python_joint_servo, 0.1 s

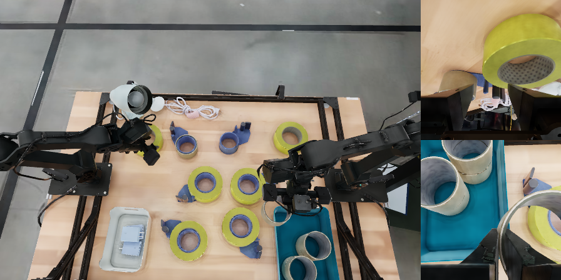R joints 13 83 67 -67 -29 -74, -136 -215 182, -50 1 -87, 3 100 0, 5. L joints 25 58 20 -18 -9 -16, 122 247 72, 38 -44 -81, 75 67 -1, 49. Camera -305 20 1040, 42 1 -91, 2 -100 0
right.servo_j([0.231, 1.449, 1.174, -1.169, -0.508, -1.295])
right.gripper.move(0.005)
left.servo_j([0.432, 1.005, 0.349, -0.312, -0.161, -0.277])
left.gripper.move(0.049)

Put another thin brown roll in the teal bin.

right.servo_j([0.299, 1.358, 1.047, -1.108, -0.502, -1.245])
right.gripper.move(0.000)
left.servo_j([0.436, 1.007, 0.342, -0.305, -0.156, -0.268])
left.gripper.move(0.048)
